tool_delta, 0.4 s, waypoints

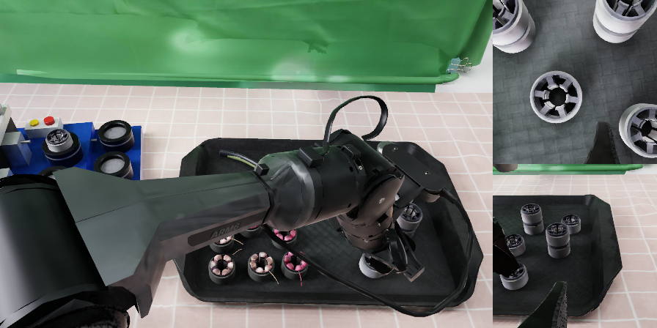R 322 383 158, -2 31 95, 100 0 2, 100. L 179 463 292, 36 90 25, 56 1 -83, 46. Camera 521, 2 73 68, 100 -2 0

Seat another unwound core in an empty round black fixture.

R500500500500500500500 L490510529499501501501
